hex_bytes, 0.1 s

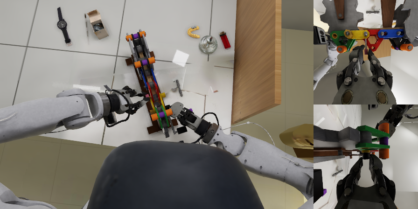R 55 869 173, -84 2 54, -1 -100 2, 18. L -43 814 202, 77 57 28, -32 -3 95, 9. Camera 1030, 0 98 21, 100 0 0

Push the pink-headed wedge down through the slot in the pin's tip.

800800800800800800FFF8087FC817800800800FB1
